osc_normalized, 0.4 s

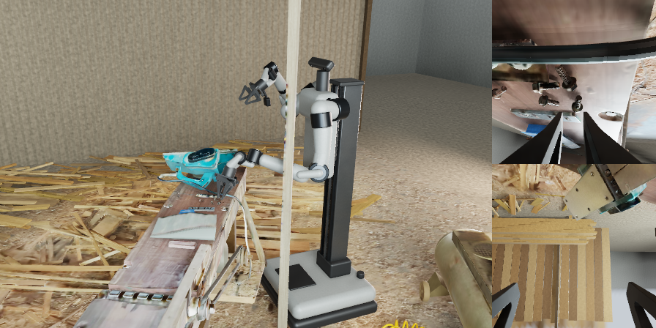R 282 -252 372, 80 0 -60, -1 100 -2, 89. L 511 96 32, 45 29 -84, -75 63 -18, 18. Camera 982 1775 818, -31 -89 -34, -94 33 0

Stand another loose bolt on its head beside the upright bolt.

[0.000, 0.000, 0.000, 0.000, 0.000, 0.000, -0.99, -0.001, 0.001, -0.001, 0.004, 0.009, -0.002, 0.58]
